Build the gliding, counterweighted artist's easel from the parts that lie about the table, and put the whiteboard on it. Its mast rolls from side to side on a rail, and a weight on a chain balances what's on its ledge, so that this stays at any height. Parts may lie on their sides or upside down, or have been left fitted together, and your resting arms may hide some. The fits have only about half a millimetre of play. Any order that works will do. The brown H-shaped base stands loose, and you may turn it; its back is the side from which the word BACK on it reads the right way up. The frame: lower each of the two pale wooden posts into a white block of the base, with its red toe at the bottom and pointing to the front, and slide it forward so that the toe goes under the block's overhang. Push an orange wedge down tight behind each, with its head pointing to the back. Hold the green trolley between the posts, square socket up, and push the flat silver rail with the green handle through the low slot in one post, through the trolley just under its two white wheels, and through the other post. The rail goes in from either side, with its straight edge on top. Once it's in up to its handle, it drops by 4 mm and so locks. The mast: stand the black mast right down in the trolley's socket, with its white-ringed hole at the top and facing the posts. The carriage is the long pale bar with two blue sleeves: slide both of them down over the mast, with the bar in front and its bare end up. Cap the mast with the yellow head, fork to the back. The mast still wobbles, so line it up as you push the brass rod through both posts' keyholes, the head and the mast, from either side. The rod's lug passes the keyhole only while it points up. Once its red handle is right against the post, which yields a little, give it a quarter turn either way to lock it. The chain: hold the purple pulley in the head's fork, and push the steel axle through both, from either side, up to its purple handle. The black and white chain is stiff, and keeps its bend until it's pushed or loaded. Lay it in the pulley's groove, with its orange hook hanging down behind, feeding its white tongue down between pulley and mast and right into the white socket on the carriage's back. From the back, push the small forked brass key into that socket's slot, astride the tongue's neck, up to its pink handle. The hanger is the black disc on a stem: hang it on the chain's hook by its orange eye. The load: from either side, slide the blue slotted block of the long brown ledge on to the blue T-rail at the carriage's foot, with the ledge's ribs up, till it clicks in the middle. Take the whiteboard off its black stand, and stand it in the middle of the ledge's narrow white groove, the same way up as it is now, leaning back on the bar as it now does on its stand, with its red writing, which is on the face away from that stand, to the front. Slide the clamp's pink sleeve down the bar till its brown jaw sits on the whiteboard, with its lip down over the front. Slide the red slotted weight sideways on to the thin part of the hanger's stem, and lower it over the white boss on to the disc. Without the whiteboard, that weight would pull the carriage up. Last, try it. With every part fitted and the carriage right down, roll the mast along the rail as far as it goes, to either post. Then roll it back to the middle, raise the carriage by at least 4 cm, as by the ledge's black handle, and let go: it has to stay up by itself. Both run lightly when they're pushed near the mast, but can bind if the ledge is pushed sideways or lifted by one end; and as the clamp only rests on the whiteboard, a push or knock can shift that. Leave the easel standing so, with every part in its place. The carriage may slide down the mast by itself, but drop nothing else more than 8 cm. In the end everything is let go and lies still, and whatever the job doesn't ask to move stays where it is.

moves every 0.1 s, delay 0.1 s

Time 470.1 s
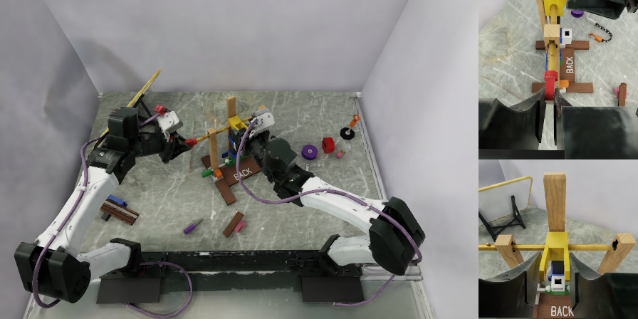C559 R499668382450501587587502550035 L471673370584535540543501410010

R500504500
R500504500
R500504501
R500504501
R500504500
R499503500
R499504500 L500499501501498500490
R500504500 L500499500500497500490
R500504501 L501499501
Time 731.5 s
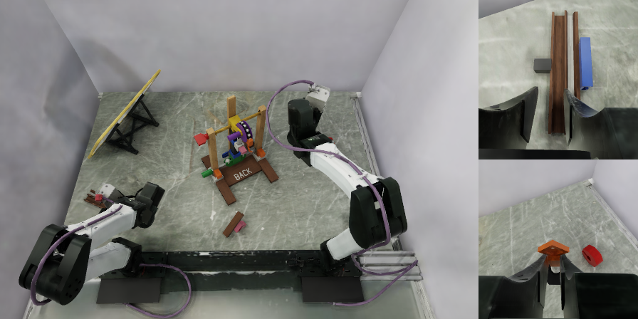C559 R559686409537532587592501461014 L393731342420543541545499589035

R469490476501485500490 L504498506
R470489475502485501490 L504498506
R472491473502485500490 L504498506
R468494466501482500490 L504498506
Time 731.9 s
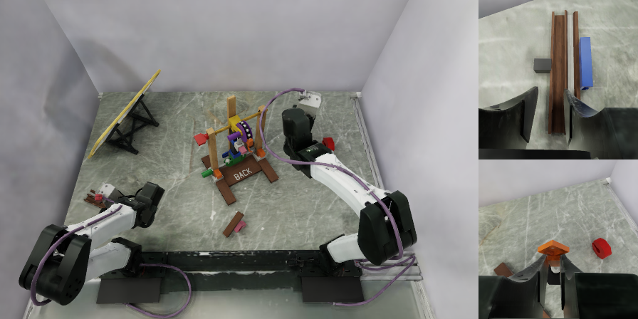C559 R550684401524532592597501474014 L393731342420543541545500589035

R473493473501485500490 L504498505
R473493473502484500490 L504498505
R474495471502484500490 L502498504
R470499465501482500490 L501498503
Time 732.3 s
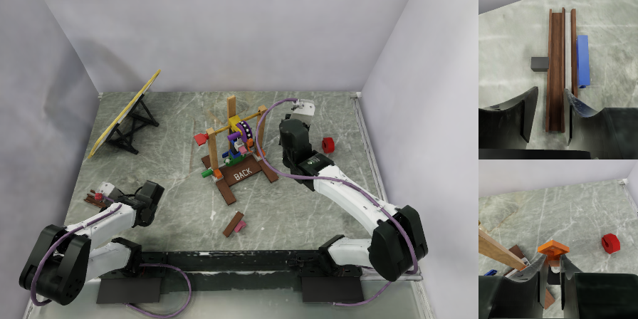C559 R541683392511532594599501489014 L394731343421546541546498589035

R467498462502479500490 L501498503
R469497462502479501490 L501497503
R473500464502480500490 L500497503
R473502462502479500490 L500497502
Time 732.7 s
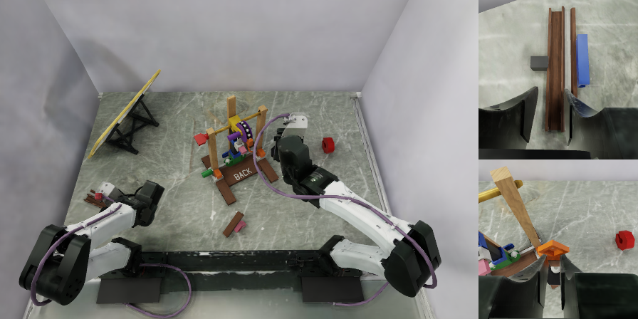C559 R532682380492531595600501508014 L394731343421546541546498589035

R473504461502478500490 L500497502
R475505464501480500490 L500497502
R475506463502479500490 L500497502
R476506465502479500490 L500497502
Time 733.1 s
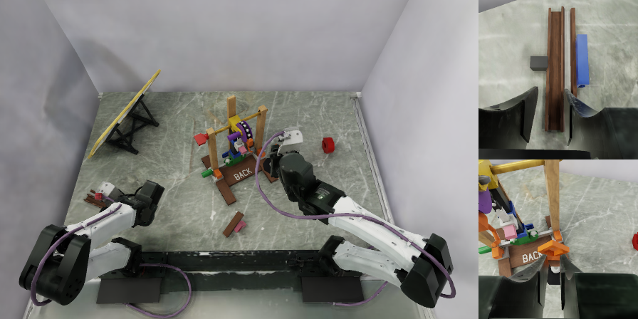C559 R525684368474531592596501527014 L394731343421546541546498589035

R478508466502480500490 L500497502
R477505477502482500490 L500497502
R475503487502484500490 L500497502
R475503494502486500490 L500497502
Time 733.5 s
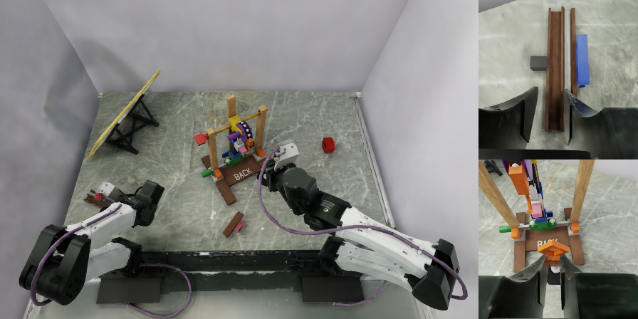C559 R519686360460531586591500542014 L394731343421546541546498589035

R479502497502489501490 L500497502
R482497501503491503490 L500497502
R485493505504494504490 L500497502
R486491508504495505490 L500497502
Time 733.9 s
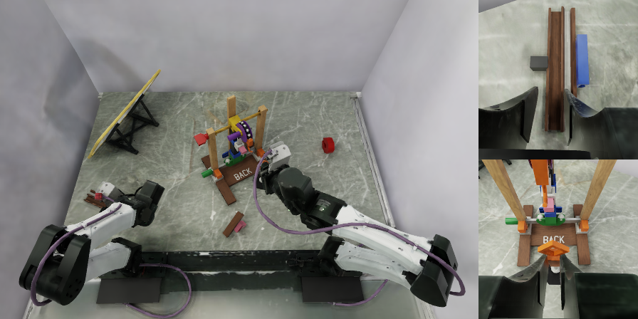C559 R515689359455534582587498549014 L395731343421546541546498589035

R487490509505496505490 L499498502
R489487511505497505490 L499498501
R489484511506497506490
R490484510505497506490
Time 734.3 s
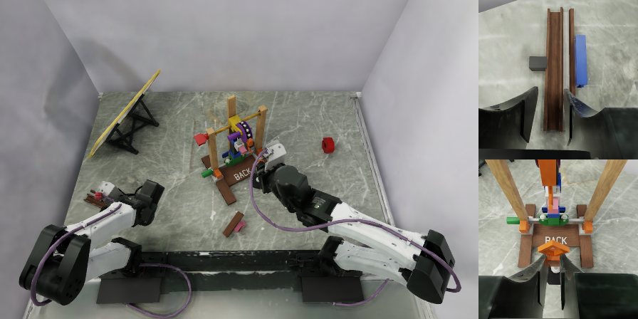C559 R514691361454536581587498550014 L395731343421546542546498589035

R490481508506497506490
R491480506506498506490
R492479505506498507490
R492478504506498507490
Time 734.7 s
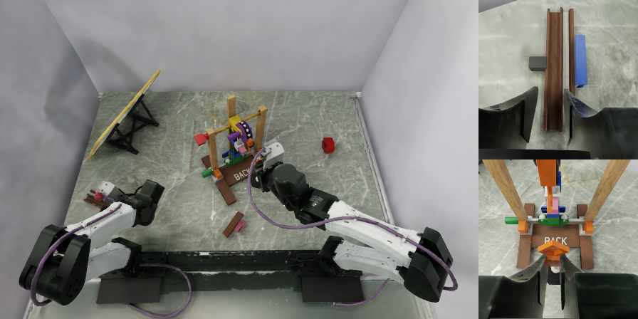C559 R513692361454537581587497550014 L395730343421546542546498589035

R492478504506498507490
R492478504506498507490
R492478504506498507490
R492478504506498507490
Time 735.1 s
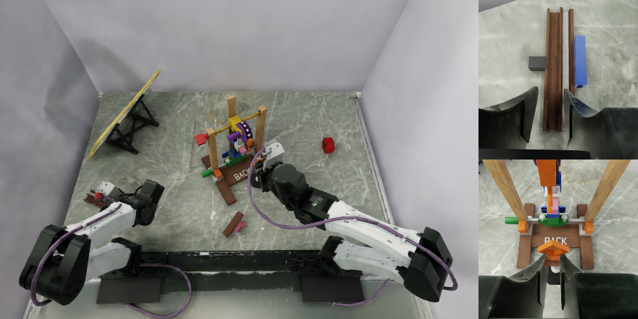C559 R513692362454536581587498550014 L395730343421546542545497589035

R493479504506498506490
R494482503505498505490
R496486503504499504490
R498490502503499503490
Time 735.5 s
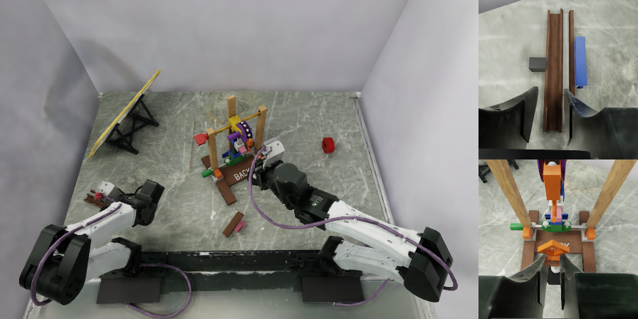C559 R511689362451532581586499551014 L394730343421545542545497589035

R499492502
R500493501
R500494501
R500494501
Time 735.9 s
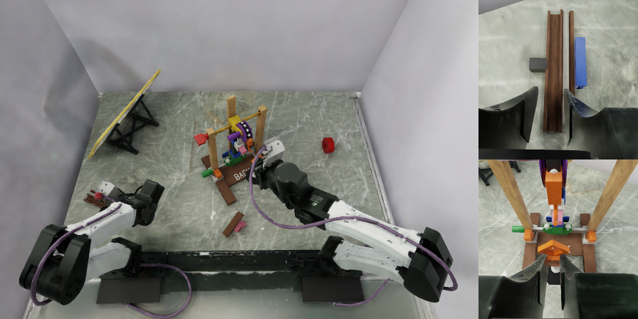C559 R511688362451531581586500552014 L394730343421545542545497589035

R500494501
R500494501
R501494501
R501494501
R501495501
R500495500
R500495500
R500495500
R500495500
R500495502 L500501500
R499495503 L500502500
R498494505 L500503500
R497494506 L500503500
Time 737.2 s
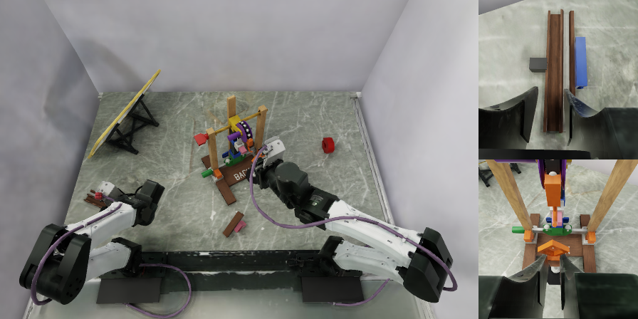C559 R511688363451530582586500552014 L394730343421545541545498589035

R497495507 L500503501
R496496507 L500504502
R497497507 L500504501
R496496507 L500505501
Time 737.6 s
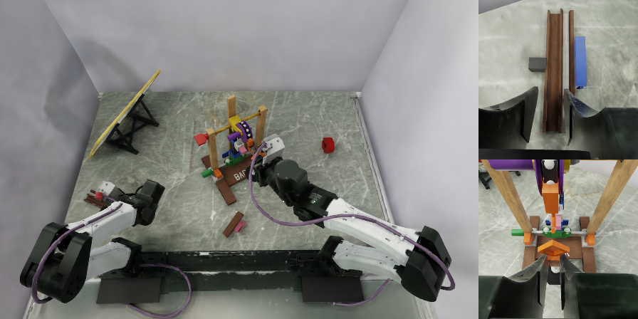C559 R511687364451530582586500552014 L395731344421545542545497589035

R496495507 L499505500
R496495507 L499505499
R497495505 L499504498
R498496503 L499504497
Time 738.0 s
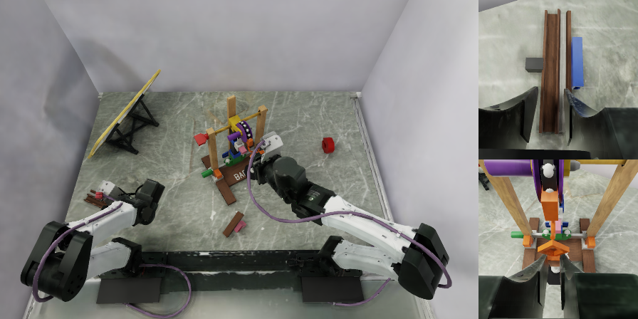C559 R510687366451530582586500552014 L395731345421545542545496589035

R498497502 L499505497
R498497502 L499505497
R499497502 L499504497
R499497502 L499504497
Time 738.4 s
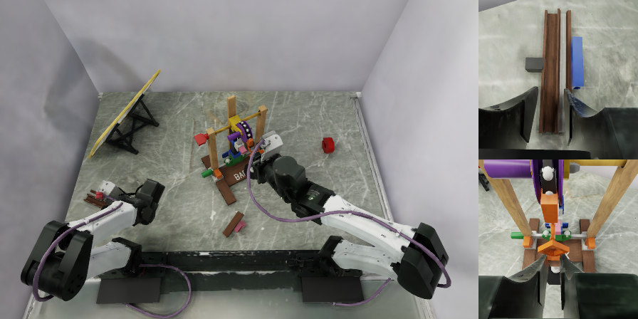C559 R510687366451530582586500552014 L395731345421545542545496589035

R499497502 L499504497
R499497502 L499504497
R499497502 L499504497
R499497501 L499504497
R499498501 L499504497
L499503497
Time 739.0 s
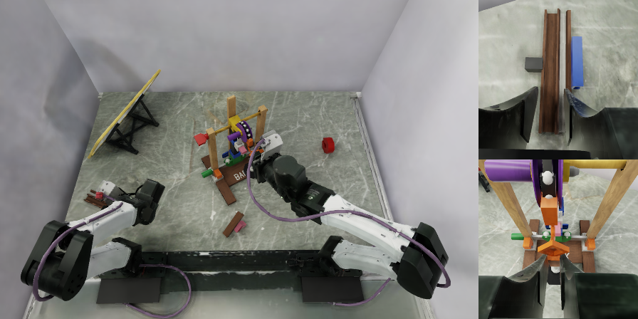C559 R510686367450529582586500552014 L395731344421545542545497589035

L499502497
L499502498
L499502498
L499501498
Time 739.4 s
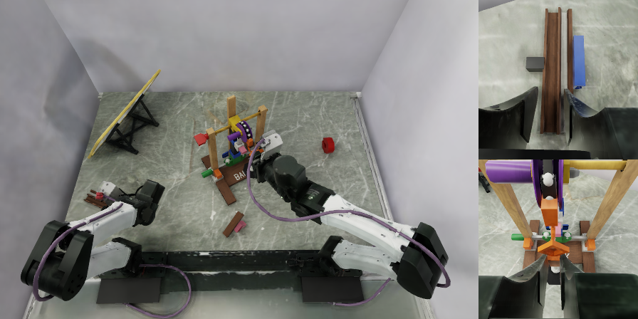C559 R509686367450529582585500552014 L394731344421545542546497589035

L500501499
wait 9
R499500501 L500501499
R498500503 L500502500
R497501505 L500503500
R497501505 L500503500
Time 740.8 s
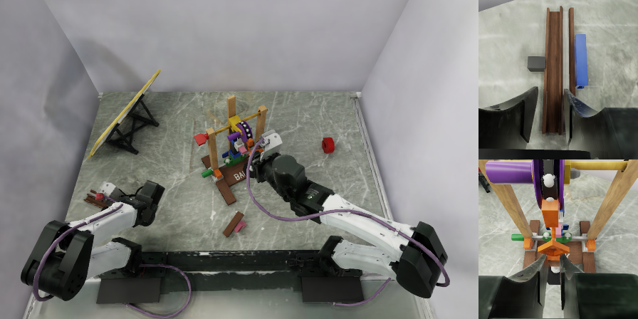C559 R509686367450529582585500552014 L394732344421545542546498589035

R497501505 L500503501
R497501505 L500504501
R497501505 L500504501
R498502505 L500504501
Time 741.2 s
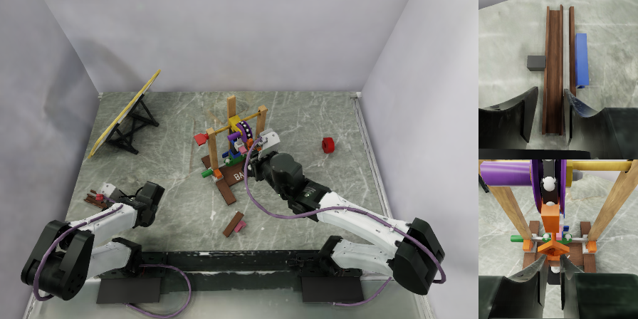C559 R508687369450530582586500552014 L394733343421545542546497589035

R498503504 L501503501
R498503503 L501502501
R499504503
R499506502
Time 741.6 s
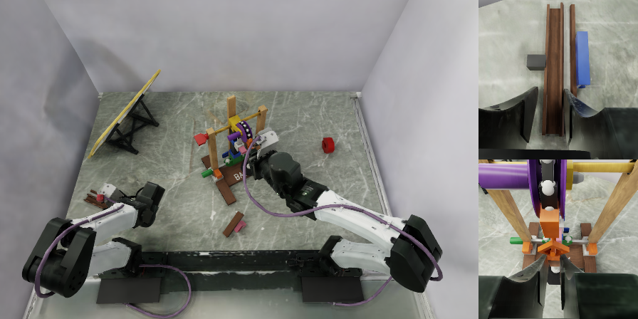C559 R507688370450529582585500552014 L394733343421545542546498589035

R500508502
R500510501
R501510500
R502510499
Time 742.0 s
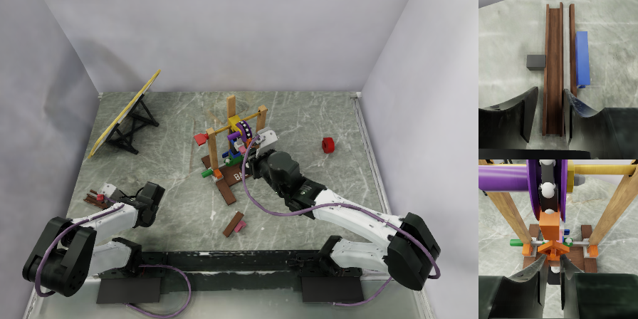C559 R506688371450528582586500552014 L394733344421544542545498589035

R502510498
R503510498
R503510498
R503510498
R503510498
R503510498
R503509498
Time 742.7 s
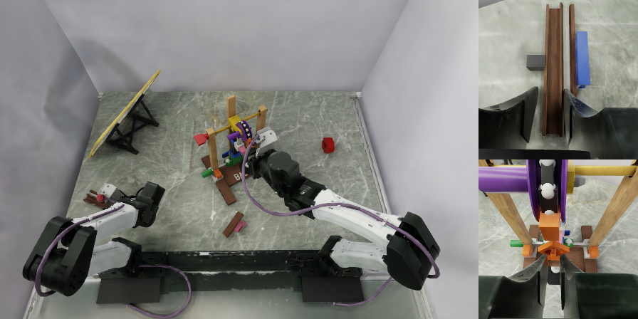C559 R506688371450528582585501552014 L394733344421544542545498589035

R502509498
R502506498
R501504499
R501505498
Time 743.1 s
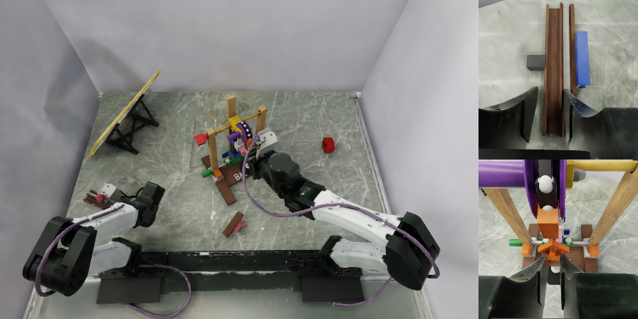C559 R507689371450528582585501552014 L394733344421544542545497589035

R501505498
R502505498
R502505498
R502505498
R502505498
R502505498
R502505498
R501504499
R501503499
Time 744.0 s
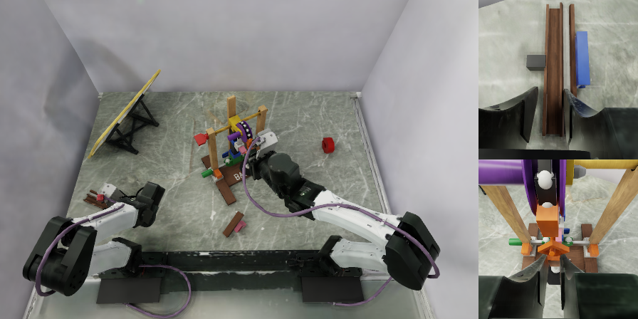C559 R507690371450528582585500552014 L394733344421544542545498589035

hold
hold
hold
R500502500 L500500501500500500464
R500503501 L501499502500499500464
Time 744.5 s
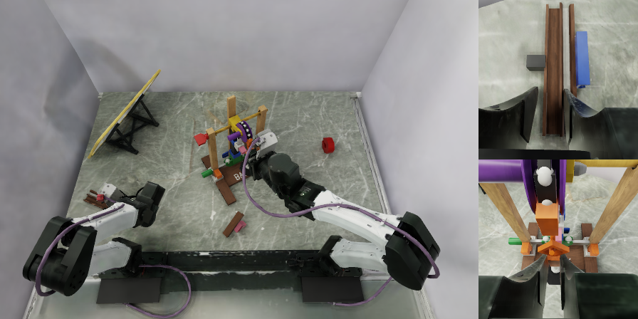C559 R507690371450528582585500552014 L394733344421545542545497589026

R499503501 L500499500499499501475
R499504502 L500499500499500501474
R499505502 L499500499500500500474
R498505503 L498500499
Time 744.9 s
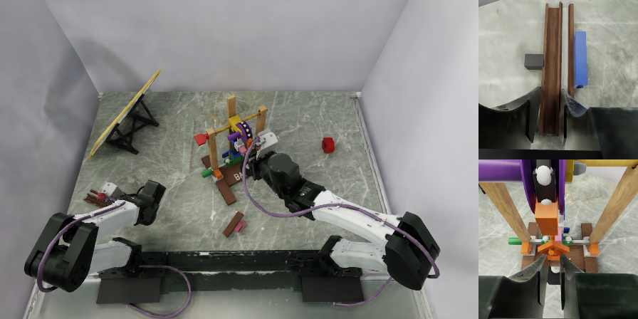C559 R507690371450529582585500552014 L395733344421545541545498589026

R498505503
R498505503
R498504502
R498504502
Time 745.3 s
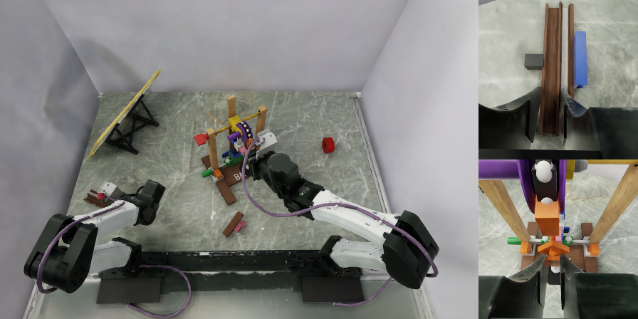C559 R507691371450529582585500552014 L395733344421546541545497589026

R499504502
R499503501 L499500498
R499503501 L498500498
R499503501 L498500498
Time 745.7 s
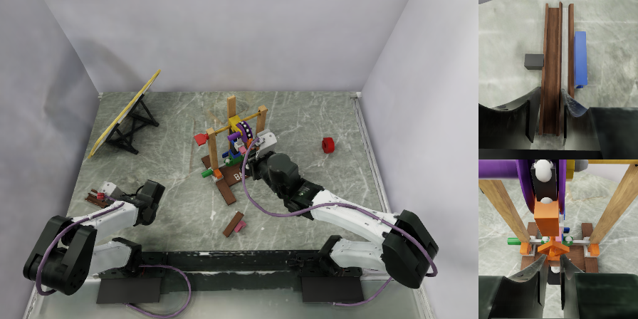C559 R507691371450529582585500552014 L395733345422546542545497589026

R499503501 L498500498
R499503501 L498500498
R499503501 L498500498
R499503501 L498500498
R499502501 L498500498
L498500498
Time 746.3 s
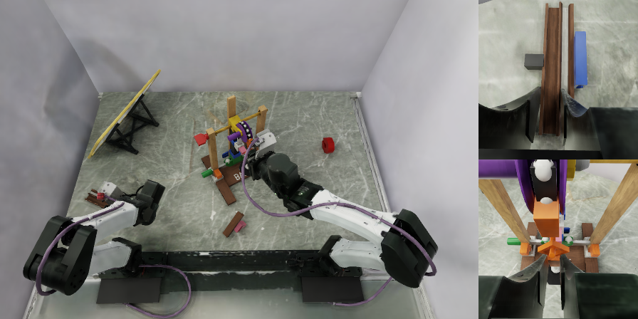C559 R506692372450529582585500552014 L395733345422546542545497589026

L498500498
L498500498
L498500498
L498500498
L498500498
L498500498
L498500498
L498500498
L498500498
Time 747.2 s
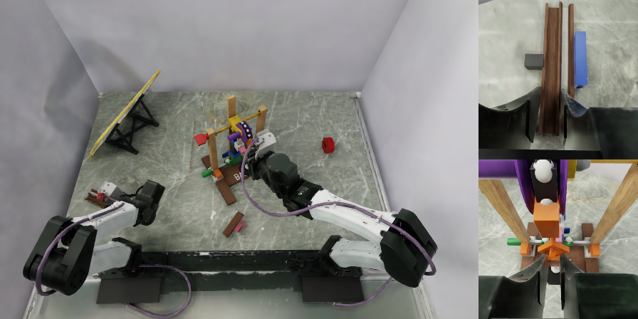C559 R506692372450529582585500552014 L395733345422546542546497589026

L499500498
L499499498
L499499498
L498499498
R501501499500501499523 L498500498
R501501499500501499523 L498500498
